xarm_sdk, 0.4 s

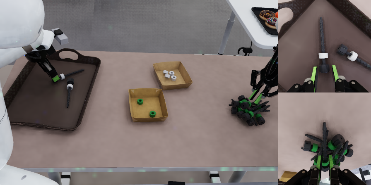R 427 -324 56, -27 42 -87, -84 -54 0, 19. L 559 419 42, 20 -27 -94, -81 -59 0, 35. Camera -256 197 709, 73 -10 -67, -7 -99 8
right.set_servo_cartesian([427.0, -323.9, 56.5, 179.8, 29.9, -57.5])
right.set_gripper_position(184)
left.set_servo_cartesian([558.9, 418.9, 41.9, 179.9, -19.6, -54.0])
left.set_gripper_position(342)

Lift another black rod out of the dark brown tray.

right.set_servo_cartesian([431.5, -293.4, 95.7, 181.5, 30.3, -55.2])
right.set_gripper_position(327)
left.set_servo_cartesian([562.2, 416.5, 24.9, 179.9, -20.0, -54.0])
left.set_gripper_position(306)
